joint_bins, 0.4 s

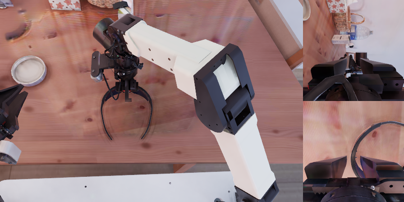R joints 42 131 109 -66 -1 -48, 334 -5 44, -3 0 -100, -100 2 3, 29. L joints 7 22 8 7 38 97, 245 228 198, 84 -53 -10, 9 -6 99, 29. Camera -2 -2 725, 38 -10 -92, -5 -100 8

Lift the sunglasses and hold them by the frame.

128 126 137 116 128 128 88 128 128 128 128 128 128 89
